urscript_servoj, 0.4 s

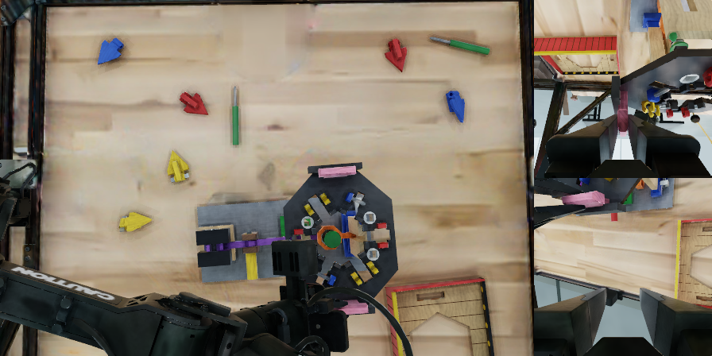R joints 45 102 111 -84 20 -50, -216 -153 273, 5 41 -91, 4 -91 -41, 33. L joints -18 116 109 -40 -16 -16, -128 -72 241, 4 -72 -69, 100 7 -1, 10. Camera 3 -4 870, 5 3 -100, 0 -100 -3
servoj([0.7785, 1.7829, 1.9453, -1.4591, 0.3412, -0.8654]) # right
rq_move(150) # right
servoj([-0.3203, 2.0229, 1.9040, -0.6983, -0.2706, -0.2866]) # left
rq_move(223) # left

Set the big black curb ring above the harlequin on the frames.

rq_move(148) # right
servoj([-0.3382, 2.0261, 1.8466, -0.6434, -0.2913, -0.2938]) # left
rq_move(255) # left
